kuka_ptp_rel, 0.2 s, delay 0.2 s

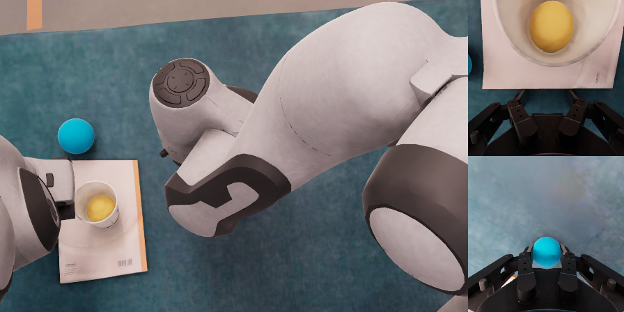R joints 18 14 19 -146 -13 159 64, 351 31 45, 1 -1 -100, -87 -49 0, 40. L joints -8 6 12 -169 -15 174 64, 317 297 13, 0 0 -100, -100 0 0, 69. Camera 23 21 983, 35 -5 -94, -15 -99 0

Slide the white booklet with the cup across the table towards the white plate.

R: PTP_REL {A1 -4.58, A2 -3.16, A3 -0.19, A4 -2.75, A5 4.87, A6 0.86, A7 -16.03}
R: GRIP(0.4)
L: PTP_REL {A1 -4.75, A2 -0.07, A3 -0.84, A4 -0.02, A5 1.41, A6 -0.06, A7 -5.54}
L: GRIP(68.6)
